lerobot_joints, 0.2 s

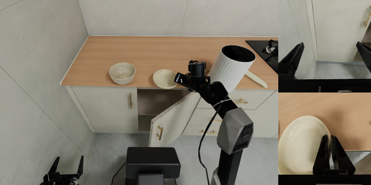R joints 17 115 -119 34 -1 31, 488 -183 248, 82 26 -51, -1 -88 -47, 9. L joints 0 1 -1 2 2 0, 121 343 92, 100 4 -3, 4 -100 1, 106. Camera -64 20 753, 66 1 -75, 0 -100 -1
{"right_j1.pos": 16.6, "right_j2.pos": 115.3, "right_j3.pos": -119.1, "right_j4.pos": 34.3, "right_j5.pos": -1.4, "right_j6.pos": 31.2, "right_grip.pos": 9, "left_j1.pos": 0.2, "left_j2.pos": 1.3, "left_j3.pos": -1.3, "left_j4.pos": 1.9, "left_j5.pos": 2.3, "left_j6.pos": -0.3, "left_grip.pos": 100}

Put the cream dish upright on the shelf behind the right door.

{"right_j1.pos": 16.7, "right_j2.pos": 115.2, "right_j3.pos": -119.1, "right_j4.pos": 34.3, "right_j5.pos": -1.4, "right_j6.pos": 31.2, "right_grip.pos": 0, "left_j1.pos": 0.2, "left_j2.pos": 1.3, "left_j3.pos": -1.3, "left_j4.pos": 1.9, "left_j5.pos": 2.3, "left_j6.pos": -0.3, "left_grip.pos": 100}
